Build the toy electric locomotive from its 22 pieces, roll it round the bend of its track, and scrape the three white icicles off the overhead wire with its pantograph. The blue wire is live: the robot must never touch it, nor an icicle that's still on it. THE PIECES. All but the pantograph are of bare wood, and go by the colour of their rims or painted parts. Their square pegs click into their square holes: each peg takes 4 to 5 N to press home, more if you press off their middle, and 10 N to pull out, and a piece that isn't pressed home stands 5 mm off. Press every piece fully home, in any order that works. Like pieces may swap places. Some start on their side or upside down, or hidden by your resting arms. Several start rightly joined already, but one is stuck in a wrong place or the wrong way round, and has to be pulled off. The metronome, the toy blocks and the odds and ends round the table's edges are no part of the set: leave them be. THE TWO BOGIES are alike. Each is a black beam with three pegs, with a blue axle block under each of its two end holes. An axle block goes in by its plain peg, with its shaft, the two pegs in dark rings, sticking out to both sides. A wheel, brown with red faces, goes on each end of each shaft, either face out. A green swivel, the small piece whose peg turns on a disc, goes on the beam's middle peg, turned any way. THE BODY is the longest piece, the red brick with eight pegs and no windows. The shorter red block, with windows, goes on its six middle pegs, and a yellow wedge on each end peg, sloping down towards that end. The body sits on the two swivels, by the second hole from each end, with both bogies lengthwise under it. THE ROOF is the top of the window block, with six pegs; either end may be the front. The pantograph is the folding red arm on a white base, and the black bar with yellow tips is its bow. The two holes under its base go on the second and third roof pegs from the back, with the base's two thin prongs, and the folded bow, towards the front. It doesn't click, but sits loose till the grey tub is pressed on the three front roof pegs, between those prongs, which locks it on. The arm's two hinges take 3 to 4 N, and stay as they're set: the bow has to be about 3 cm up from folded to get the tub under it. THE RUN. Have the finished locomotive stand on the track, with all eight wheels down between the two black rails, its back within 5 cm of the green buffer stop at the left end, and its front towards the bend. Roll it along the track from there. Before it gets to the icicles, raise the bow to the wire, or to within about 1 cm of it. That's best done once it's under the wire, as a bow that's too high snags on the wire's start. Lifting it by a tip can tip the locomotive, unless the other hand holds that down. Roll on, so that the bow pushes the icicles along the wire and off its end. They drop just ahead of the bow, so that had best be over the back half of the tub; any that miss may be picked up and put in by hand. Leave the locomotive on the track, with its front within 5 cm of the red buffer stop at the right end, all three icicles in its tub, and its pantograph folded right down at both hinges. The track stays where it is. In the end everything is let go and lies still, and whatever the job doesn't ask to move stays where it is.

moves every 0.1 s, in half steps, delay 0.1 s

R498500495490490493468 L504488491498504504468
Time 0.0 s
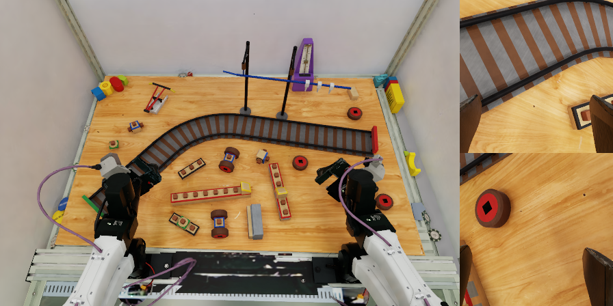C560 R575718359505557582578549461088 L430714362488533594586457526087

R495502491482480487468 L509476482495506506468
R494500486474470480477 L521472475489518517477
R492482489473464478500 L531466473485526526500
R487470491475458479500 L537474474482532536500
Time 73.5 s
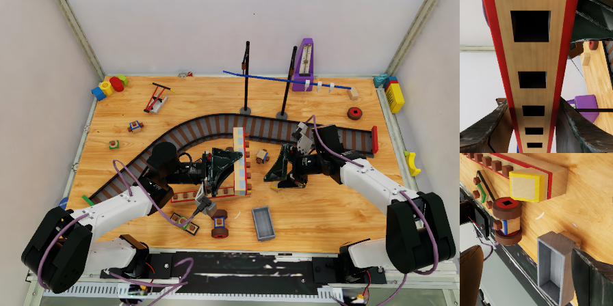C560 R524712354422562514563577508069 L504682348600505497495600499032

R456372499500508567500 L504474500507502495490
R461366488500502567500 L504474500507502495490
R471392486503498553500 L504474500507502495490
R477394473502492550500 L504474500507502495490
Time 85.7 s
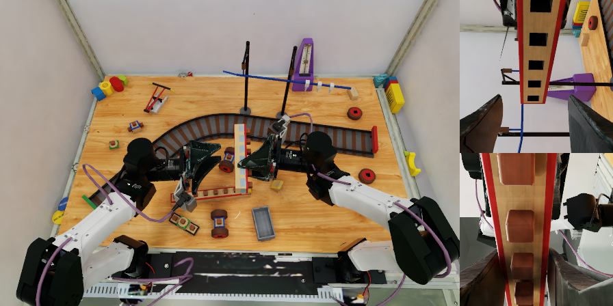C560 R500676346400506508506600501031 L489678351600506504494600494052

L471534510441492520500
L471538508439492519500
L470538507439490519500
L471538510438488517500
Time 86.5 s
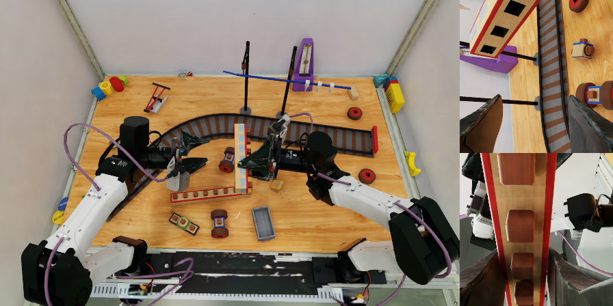C560 R500676346400505508505600501031 L481682355596525509484582446052

R518484495505502494490 L470532512438482512500
R510494498515502483490 L470530512439482510500
R501508503521504470490 L470530512439480510500
R486530511527502460490 L469528509438480508500
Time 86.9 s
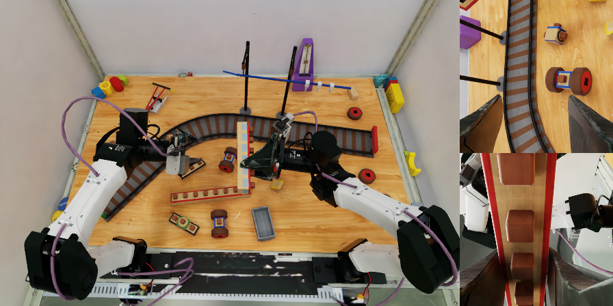C560 R502672345401506509507600507031 L477685357594534511485564425052

R479554512526502452490 L471524510438480508500
R476568508526500448490 L471522510439480506500
R476576508526498446490 L471522508439480506500
R479578512526496443490 L470522507440478504500
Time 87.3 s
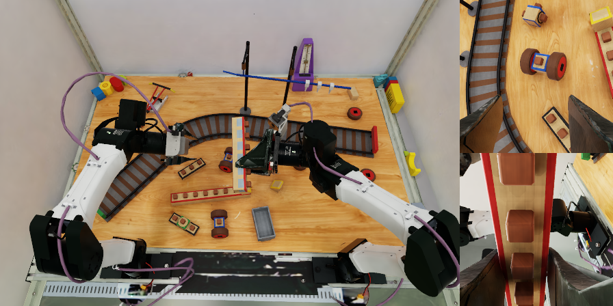C560 R499673346403520512522595524031 L473687360591541510492542410052

R480582514526494443490 L470522507439478501500
R481582511526490443490 L471520508439478501500
R483580507526488443490 L471518508440478500500
R485576504525484445490 L474516507440478500500
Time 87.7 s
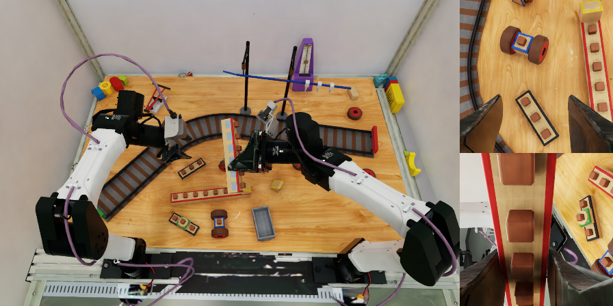C560 R494678348409538513540583539031 L469689363588546509502517401052

R487572505525482445490 L473516505440478500500
R489570504526478448490 L475514506441476498500
R492568503524476447490 L474514507441476498500
R494568499524474447490 L472514506441476498500
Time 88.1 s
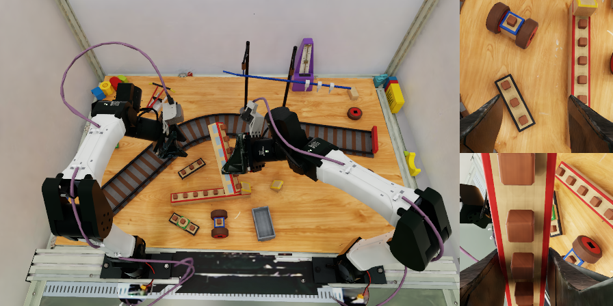C560 R490684349417554513552567554031 L465691365587550507513491401052

R495566497524472447490 L474514507442476496500
R495564496523470449490 L475514506440476495500
R497564496521468448490 L476514504441476493500
R500564496520466450490 L475510506441476493500
